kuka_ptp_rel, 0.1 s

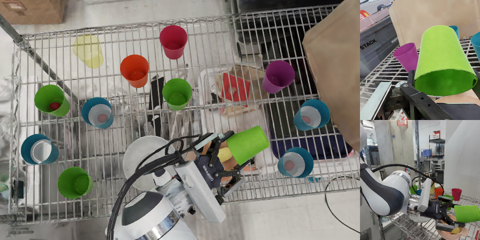R joints 44 63 -42 -110 -92 138 12, 653 -152 105, 54 -82 -19, -81 -45 -38, 74. Camera 531 -2 855, 25 -2 -97, -8 -100 0

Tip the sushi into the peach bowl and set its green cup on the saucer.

PTP_REL {A1 -0.03, A2 0.02, A3 0.05, A4 0.03, A5 -0.02, A6 -0.03, A7 0.00}
GRIP(33.8)
